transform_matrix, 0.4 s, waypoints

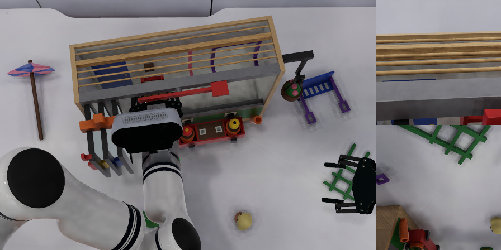R 272 -244 142, 21 73 -65, -98 13 -17, 53. L 442 64 144, 85 10 -51, 12 -99 -1, 39. Camera 156 4 868, 30 0 -96, -1 -100 0
right matrix: 0.038 -0.977 0.210 0.272 -0.666 0.132 0.734 -0.244 -0.745 -0.168 -0.646 0.142; gripper: 0.053
left matrix: 0.509 0.116 0.853 0.442 0.055 -0.993 0.102 0.064 0.859 -0.005 -0.512 0.144; gripper: 0.039

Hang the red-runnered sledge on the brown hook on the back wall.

right matrix: 0.038 -0.977 0.210 0.272 -0.666 0.132 0.734 -0.243 -0.745 -0.168 -0.645 0.142; gripper: 0.054
left matrix: 0.501 0.135 0.855 0.453 0.066 -0.991 0.118 0.068 0.863 -0.003 -0.506 0.139; gripper: 0.028
